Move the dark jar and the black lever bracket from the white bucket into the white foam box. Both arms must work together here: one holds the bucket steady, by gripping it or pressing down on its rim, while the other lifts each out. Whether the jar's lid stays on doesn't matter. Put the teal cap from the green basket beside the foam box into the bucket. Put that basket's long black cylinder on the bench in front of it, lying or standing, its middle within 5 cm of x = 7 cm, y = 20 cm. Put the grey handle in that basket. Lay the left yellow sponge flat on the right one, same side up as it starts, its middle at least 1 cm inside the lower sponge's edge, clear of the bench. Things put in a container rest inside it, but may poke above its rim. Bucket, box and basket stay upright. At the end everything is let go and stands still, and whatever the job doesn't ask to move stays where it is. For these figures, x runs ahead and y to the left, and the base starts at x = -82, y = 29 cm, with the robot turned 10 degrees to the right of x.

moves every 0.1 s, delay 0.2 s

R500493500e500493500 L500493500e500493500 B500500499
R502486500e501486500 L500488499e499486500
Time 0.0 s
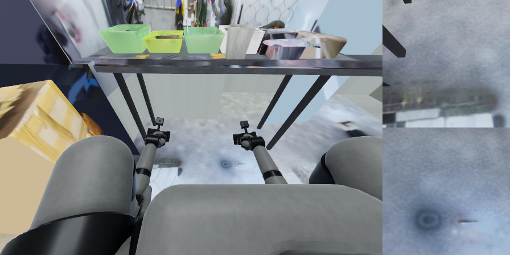C546 R590660379513568572598481501089e579604263 L452655382490564576598519496089e459603264

R502480501e501480500 L499482499e499480500
R501478501e501478501 L499480499e499479500
R501477501e501478501 L500479499e500478500
R501477501e500478500 L500479499e500478500
R500477501e500478501 L499479500e499478500
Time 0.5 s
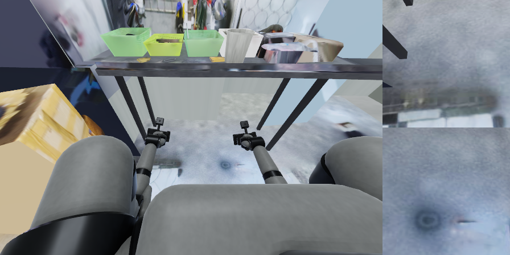C546 R586656385512568572598481501089e576600269 L448651388490564576598519497089e456599269

R501476501e501478501 L499478500e499478500
R502477501e501478501 L499479499e499478500
R501477501e500477501 L499479499e500478500
R501477501e500477501 L500479500e500478500
R501476501e501478501 L500479500e499478500
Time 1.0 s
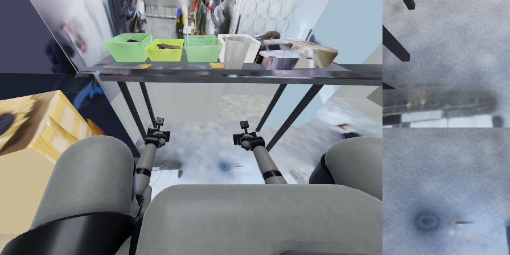C546 R586657382513568572598481500089e574601267 L448652388491564576598519495089e454600269

R502477501e501478501 L500479499e499478500
R501477501e501478501 L500479499e499478500
R501477501e500478501 L499479499e500478500
R501477501e500478501 L500479499e500478500
R501477501e501478501 L499479500e499478500
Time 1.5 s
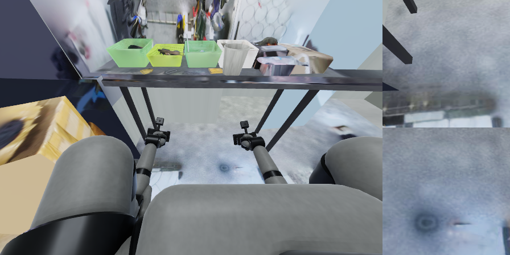C545 R584657383514568572598481499089e572602267 L447652389491564576598519495089e452601270

R501477501e501478501 L499479500e499478500
R501477501e501478501 L499479499e499478500
R501477501e500477501 L500479499e500478500
R501477501e500477501 L500479499e500478500
R501477501e500478501 L499479499e499478500
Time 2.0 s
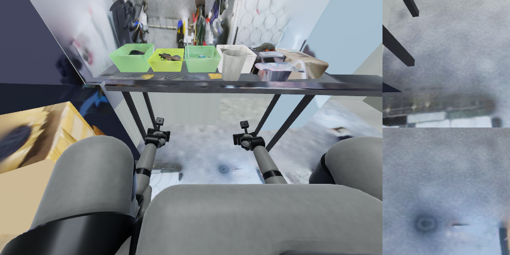C546 R583658382513568572598481500089e571603267 L445653387491564576598519496089e452602269

R501477501e501478501 L499479500e499478500
R502477501e501478501 L499479500e499478500
R501477501e501478501 L499480499e500478500
R501477501e500477501 L500479499e500478500
R501477501e500477501 L500479499e499478500
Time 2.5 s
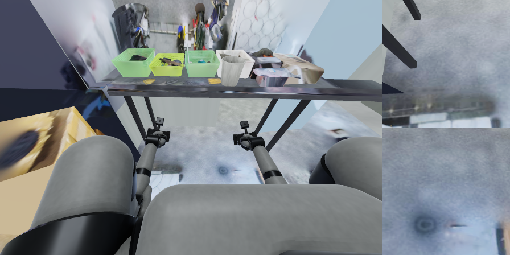C547 R582662381513568572598481500089e571606265 L445657386490564576598519496089e451605267

R501483501e501485501 L500486499e499485500
R502490501e501492501 L499493499e499492500
R501496501e501497501 Le499497500
R501498501e501498501 Le500499500
R501498501e500499501 Le500499500
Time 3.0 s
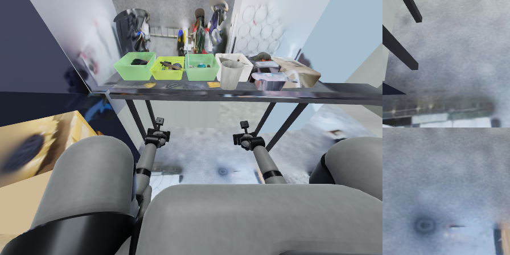C546 R585660381513568572598481500089e574604265 L448655386491564576598519496089e454603267

R500498501
R501497501
R502498501
R502498501
R502498501
R502497501
R502497501
R502498501
R502498501
R502498501
R502497501
R502497501
R502498501
R502498501
R502498501
R502497501
R502497501
R502498501
R502498501
R502497501
R502497501
R502498501
R502498501
R502498501
R502498501
R501486498500490497460 L500484497497506503474
R501475496500479495460 L501470494494512506474
R505465492499470492460 L497450491491519511487
R506461488498465490460 L497440488488524513500
R504458488498462490463 L494432489488525514500
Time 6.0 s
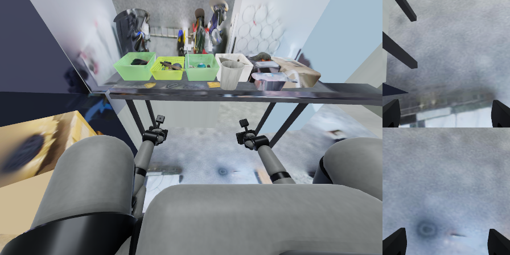C546 R583653380500567574595478520046e583601262 L449647383496569572596524482062e447599266

R502458488498462490479 L492433488488525514500
R503456490499462490500 L490436486489524512500
R501454491500462490500 L487435485491522511500
R503453490500463490500 L483436483492520509500
R499453489500462490500 L484437482493520506500
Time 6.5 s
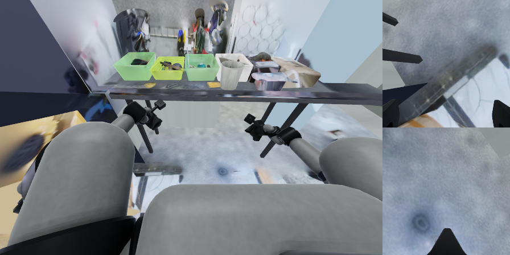C546 R582637374467572561563469571000e607584257 L449620377509582556574533441063e422576270

R497447488505464495500 L482439480494520506500
R496441487510465501500 L479438480494520506500
R491439482512465504500 L477444475494518505500
R488440480512465506500 L473447472495516505500
R483439480513465507500 L465454467496513505500
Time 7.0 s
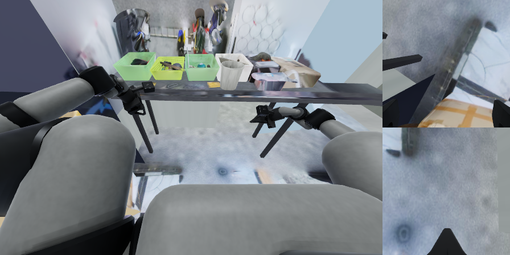C546 R578609366437571532496456590000e617566261 L441586365519590538539529412063e409536263

R480439482515466507500 L459458464496509504500
R473444476514469507500 L461457470499506504500
R471446474513472507500e500476514 L469457476501506503500
R467451469513478507500e508468502 L479470480501505501500
R466452466513484505500 L483480484500503500500
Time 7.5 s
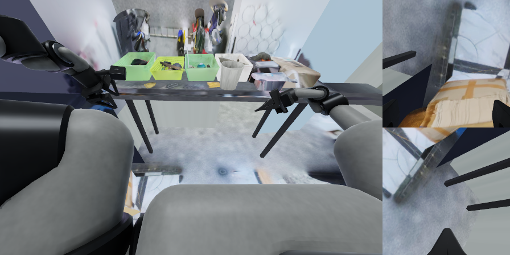C546 R570584355419559505458437566000e616562268 L428568350521594527518524405063e417498248

R466457465512488505500 L490486490500502500500
R467467465510489505500 L493488494501502500500
R475479472506491504500 L496491497
R481483479505493503500e503487496 L496494499
R489486488504496503500e502488498 L497495500
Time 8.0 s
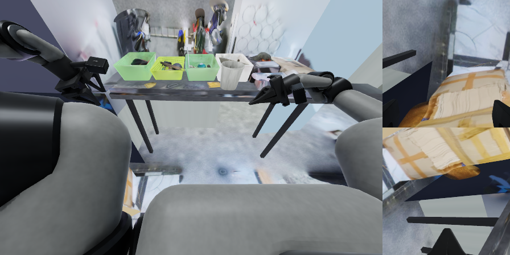C546 R549562336414550489450421535000e619551265 L421559342522594526510524403063e422492242

R492490490503497501500 L498496500
R496494495 L498496500
R498495497502499500500 L499496500
R500496499 L499496500
R500497500 L499497500
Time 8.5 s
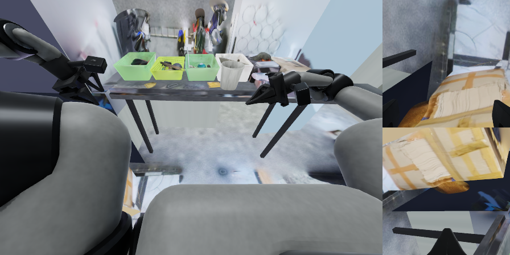C546 R544557331413547486451418529000e620548264 L420559342522594526510524403063e422492242

R500497500 L499497501
R500497500 L499497501
R500497500 L499497501
R500497500 L499497501
R500497500 L499497501
R500496500 L500497500
R500497500 L500498500
L500498500
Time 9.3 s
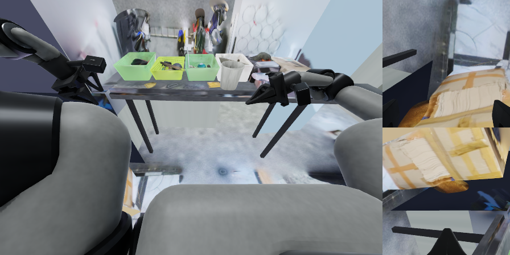C546 R544557331413547486451417528000e621548264 L420558342522594526510524404063e422491242

L500498500
L500498500
L500498500
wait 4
B504497500
B508495501
B513492502
B515490502
B516490502
B517490502
B517490502
B517490502
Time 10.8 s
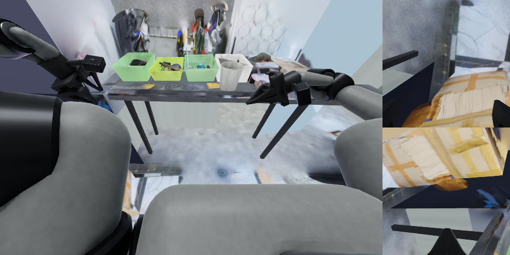C545 R542558333413547486451417527000e619548266 L418559344522594526511524404063e420492244

B516489502
B516489502
B516489502
B516489502
B516490502
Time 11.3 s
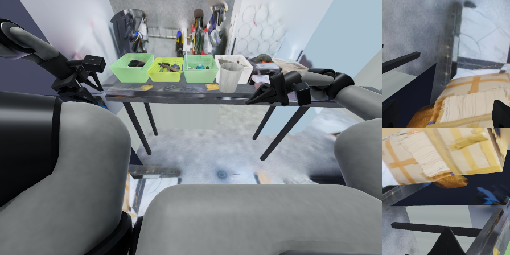C546 R550557330413547486451417527000e626548264 L425558342522594526511524404063e428492241

B516490502
B516490502
B516490502
B517489502
B517489502
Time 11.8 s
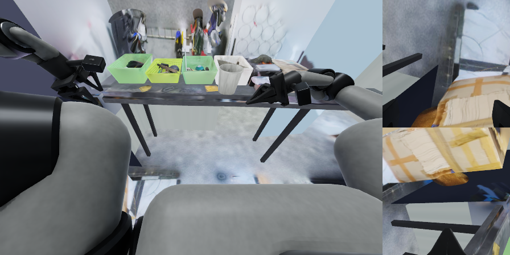C546 R544556332413547486451417527000e620546266 L420557344522594526511524404063e422490243

B517489502
B516489503
B516490503
B516490502
B516490502
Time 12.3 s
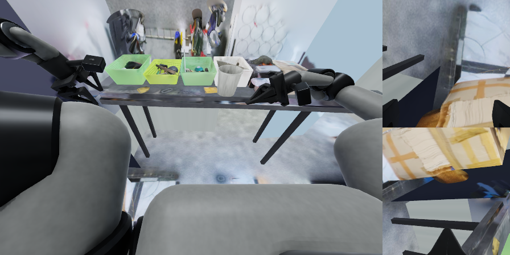C546 R544561334413547486451417527000e621552268 L420562345522594526511524404063e422496245

B516490502
B516489502
B516489502
B517489502
B517490502
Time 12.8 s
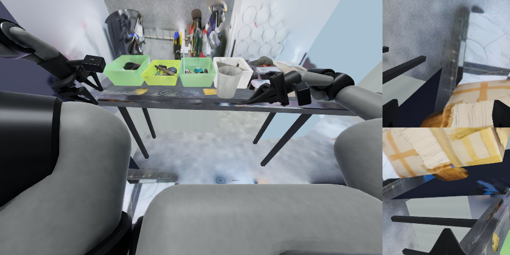C546 R545555332413547486451417527000e622546266 L421556343522594526511524404063e423490243

B517490503
B516490502
B516490502
B516489502
B516489502
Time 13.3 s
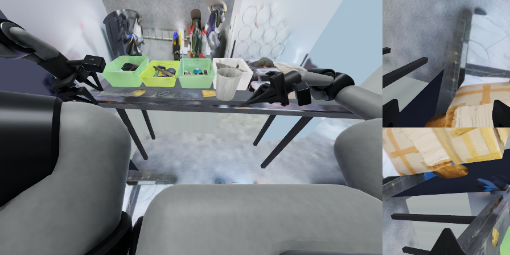C546 R542558329413547487451417528000e618549263 L418559341522594526510524404063e419492241

B516489502
B516489502
B516490503
B517490502
B517490502
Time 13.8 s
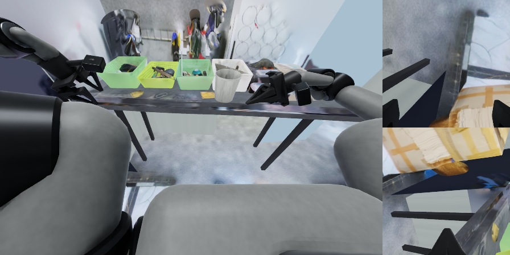C546 R544557331413547486451417527000e621548265 L420558342522594526511524404063e423492242

B517490503
B516489503
B516489502
B516489502
B516490502
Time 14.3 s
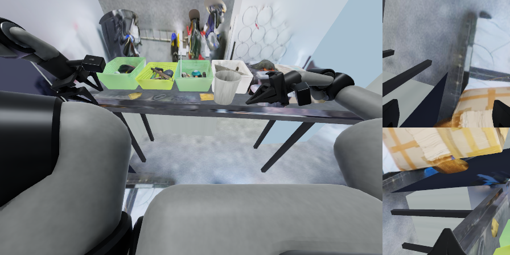C546 R544558332413547485451417527000e621548266 L420559342522594526512524404063e423492241

B516490502
B516490502
B516490502
B516489502
B516489502
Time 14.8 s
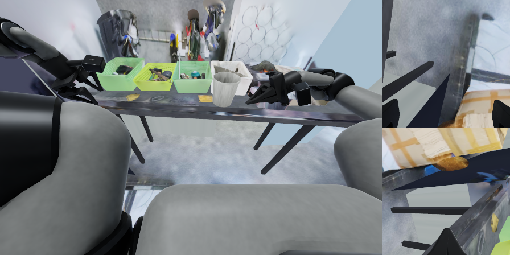C546 R544558331413547486451417527000e622549265 L420559341522594526512524404063e423493241

B517489502
B517490502
B517490502
B516490503
B516489503
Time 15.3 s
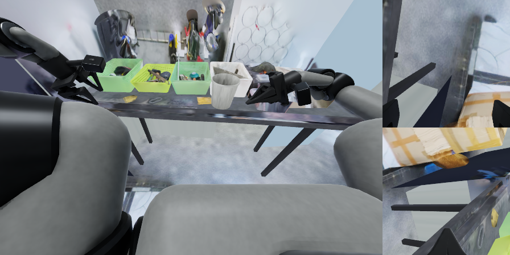C546 R545557332413547486451417527000e622547267 L421558343522594526511524404063e424491242

B516489502
B516489502
B516490502
B516490502
B516490502
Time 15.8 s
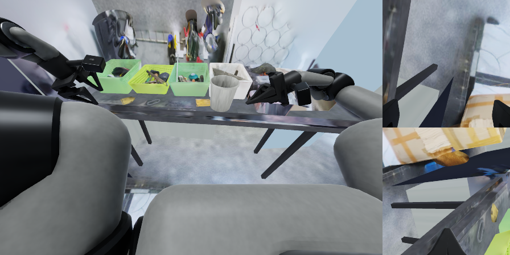C546 R547560329413547486451417527000e623551263 L423561341522594526511524404063e425495240

B516489502
B516489502
B517489502
B517490502
B517490502
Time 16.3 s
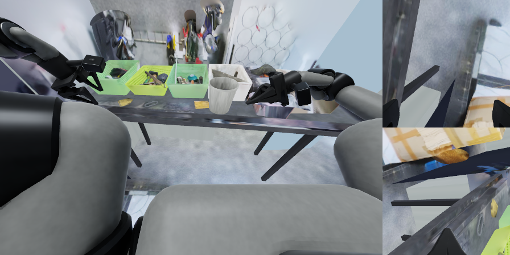C547 R543557329413547487451417528000e619548262 L419558341522594526510524404063e421492240

B516490503
B516489503
B516489502
B516489502
B516490502
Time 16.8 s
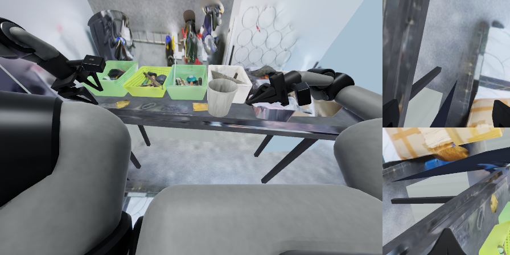C546 R543556334413547485451417527000e620546268 L418557344522594526512524404063e422490243

B516490502
B516490502
B516490502
B516489502
B516489502
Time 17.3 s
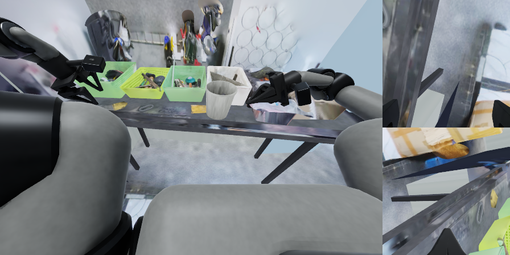C545 R544559332413547486451417527000e621549266 L420560343522594526511524404063e423493242

B517489502
B517489502
B517490503
B516490503
B516490502
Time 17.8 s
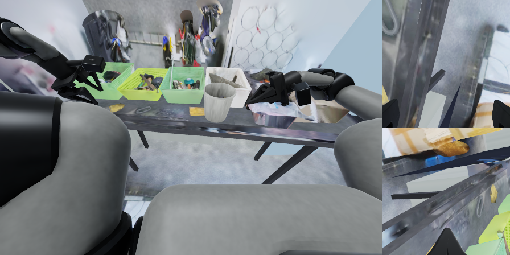C546 R547559335413547486451417527000e624549269 L423560346522594526511524404063e426493245

B516490502
B516489502
B516489502
B516489502
B516489502
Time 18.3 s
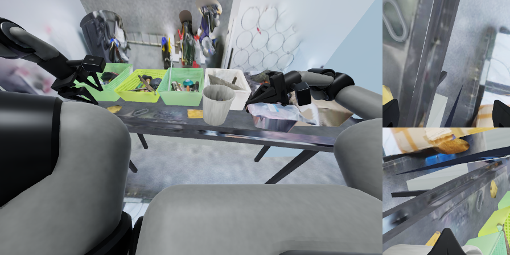C546 R541556333413547485451417527000e619547268 L417557343522594526512524404063e421491242

B516490502
B516490502
B516490502
B516490502
B517489503
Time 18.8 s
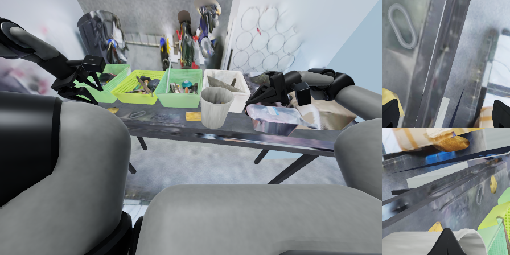C546 R545553329413547486451417527000e621544263 L421554340522594526511524404063e423488240

B517489503
B517489502
B516489502
B516490502
B516490502
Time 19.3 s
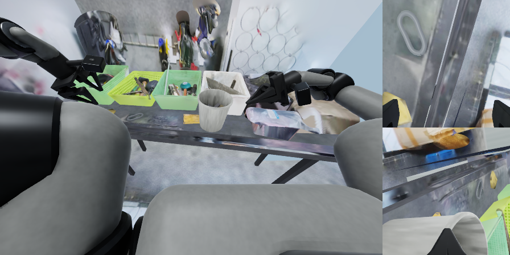C545 R542560333413547486451417527000e619550267 L418561344522594526511524404063e421494243

B516490502
B516489502
B516489502
B516489502
B516490503
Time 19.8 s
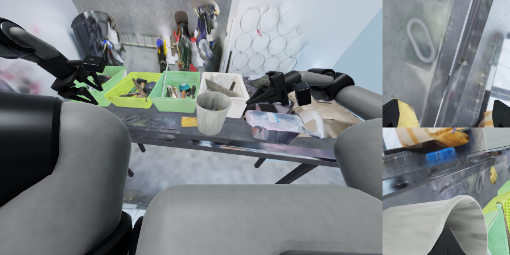C546 R546557333413547486451417527000e623547267 L422558344522594526511524404063e425491243

B516490503
B516490502
B516489502
B516489502
B517489502
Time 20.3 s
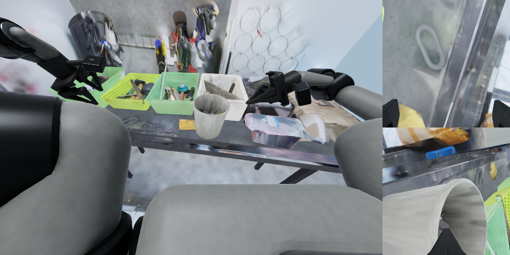C546 R543556329413547488452417528000e618546261 L419557344523594526509524403063e419490243

B517490502
B517490502
B516490502
B516489502
B516489502
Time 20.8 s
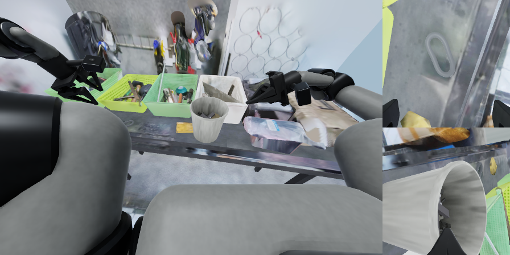C546 R545557332413547486451417527000e621548266 L420558344522594526511524404063e423491243

B516489503
B516489503
B516490502
B516490502
B516490502
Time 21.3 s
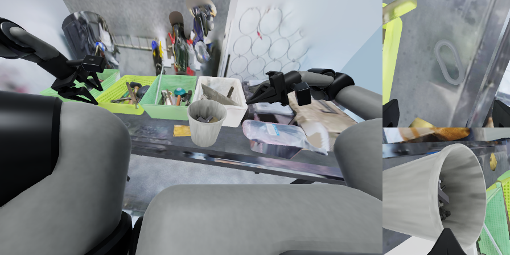C546 R545555330413547486451417527000e622545263 L421556341522594526511524404063e423489240

B516490502
B516489502
B516489502
B516489502
B517489502
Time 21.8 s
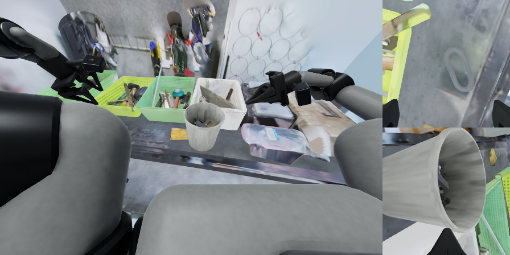C546 R545556331413547486451417527000e621547264 L421557342522594526511524404063e423490242

B517490502
B516490502
B516490503
B516489502
B516489502
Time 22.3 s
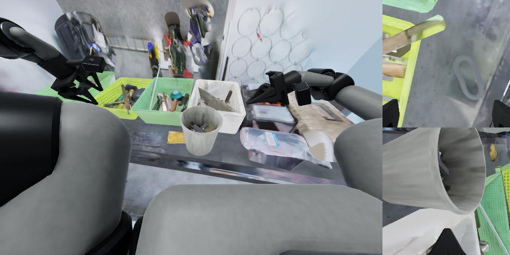C546 R544557331413547487451417528000e621548264 L420558343522594526510524404063e422492242

B516489502
B516489502
B516490503
B516490502
B516490502
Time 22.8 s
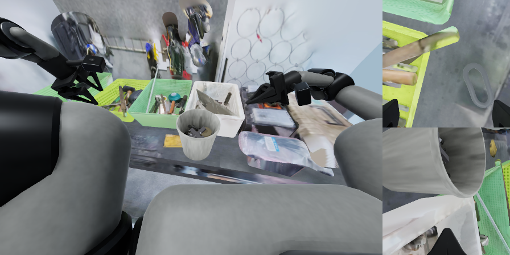C546 R544556332413547486451417527000e621547266 L420557342522594526512524404063e423491241

B516490502
B516489502
B517489503
B512492502
B508495501
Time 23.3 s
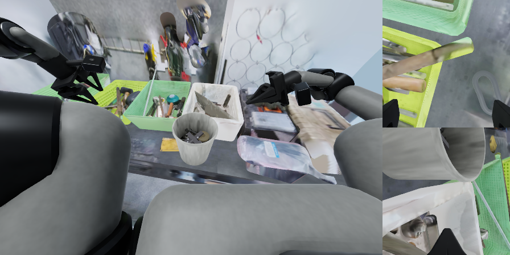C546 R544556331413547487451417528000e620546264 L420557343522594526510524404063e422490243

hold
hold
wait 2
L493512496497500498500
L486525492495500497500
L474545486491499495500
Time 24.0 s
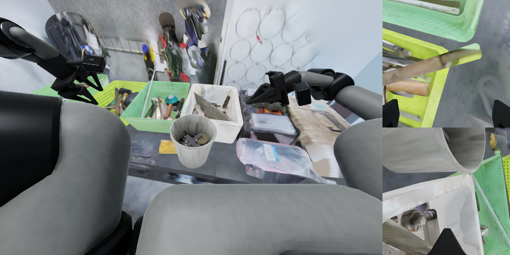C546 R541552333413547486451417527000e618543266 L417553344522594526511524404063e419487244

L470559482488500494500
L470559482488500494500
L475554483489501494500
L481540487492501496500
L486532489493500497500
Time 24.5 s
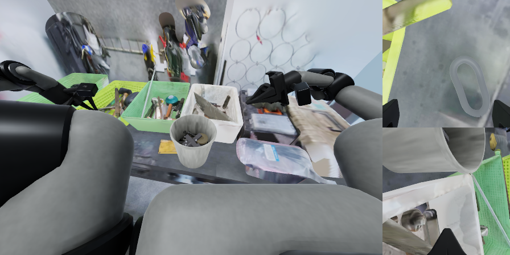C546 R541552333413547486451417527000e618543266 L404575338530594513513509401063e414496250

L492520493496500498500
L493514494497500499500
L496507497
L497505497
L499503497
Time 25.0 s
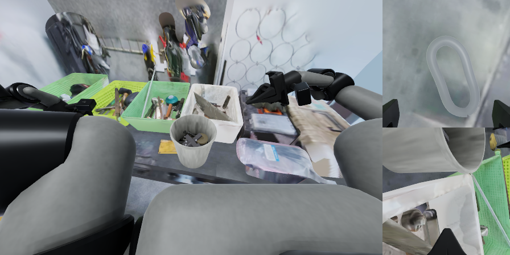C546 R541552333413547486451417527000e618543266 L398586334534594506513501401063e410503254

L499502498
L499502498
L499502498
L499502498
L499502498
L499502498
L499502498
L499502498
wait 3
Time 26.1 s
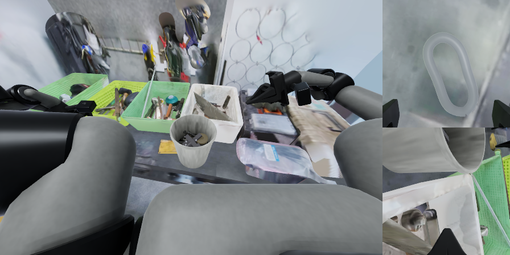C546 R541552333413547486451417527000e618543266 L398587334534594505513501401063e410504255

hold
L501511497
L502522495
L507527498
L510527500
L510518502
L506512501
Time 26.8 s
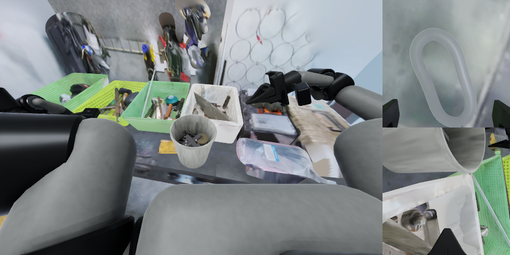C546 R541552333413547486451417527000e618543266 L399595333534594504512500401063e409507256

L503506502
L502503502
L503502502
L502502502
L503503501
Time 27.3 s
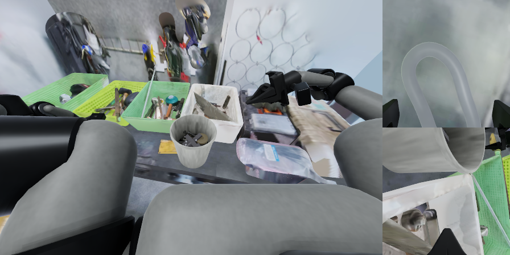C546 R541552333413547486451417527000e618543266 L401600333534594504512500401063e408509256

L502504501
L502503502500500500460
L502502501500500500460
L502502500500499500460
L501502500500499500467
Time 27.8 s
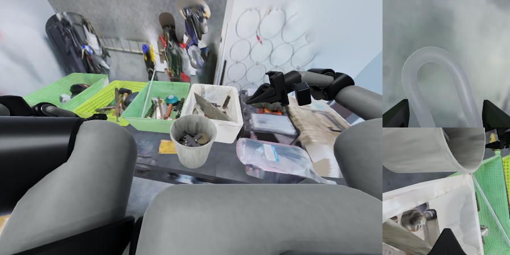C546 R541552333413547486451417527000e618543266 L401601333534594504511500401049e408510257

L501502500500499500467
L501502500500499500467
L496488500
L491474499
L493456502
L494441510
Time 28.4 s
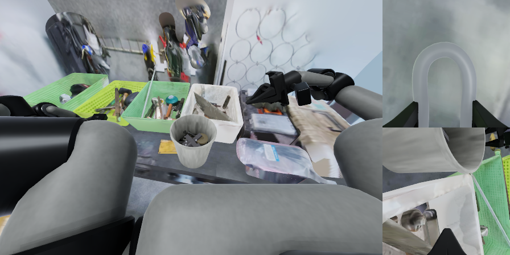C546 R541552333413547486451417527000e618543266 L401600332535594503511499401033e408509256

L513437520
L528439526
L543447529
L544453531
L552469534
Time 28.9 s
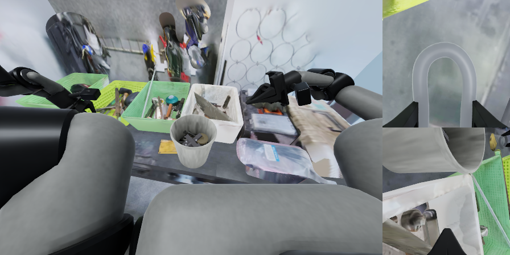C546 R541552333413547486451417527000e618543266 L404578337534594503512498401033e411502254

L557482536
L558498535
L560511534498501497490
L562523535499501496490
L565522538502503496490e521528545
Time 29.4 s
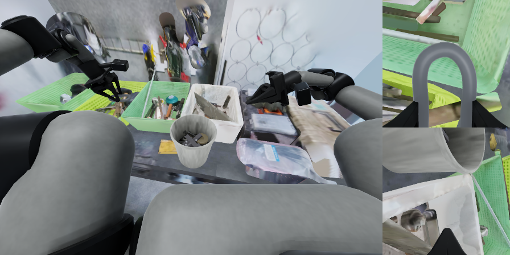C546 R541552333413547486451417527000e618543266 L427562356530595505513502401033e406518262

L552523536504502498490e521512536
L538528534504499500490
L531530526
L528531517
L514524510e508500509
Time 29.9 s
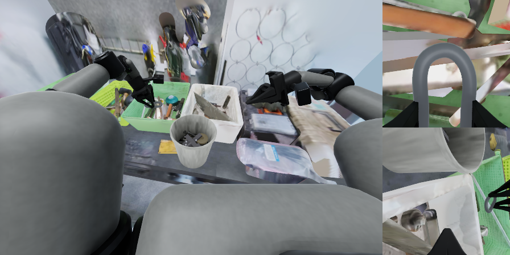C546 R541552333413547486451417527000e618543266 L453581371533594503512499401033e414540282

L505520505e503493503
L500510502
L497503504
L499501503
L499500502
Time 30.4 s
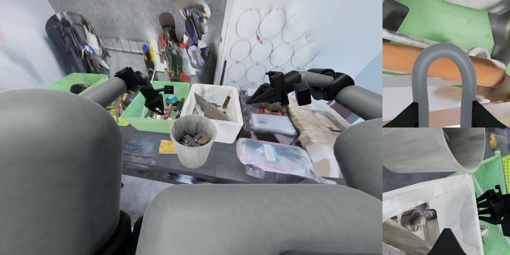C546 R541552333413547486451417527000e618543266 L461595375535594502511498401033e419544287

L497499502501499500518e499490500
L498499502501500500518e499488500
L498498500500500500516
L497497500
L497498500
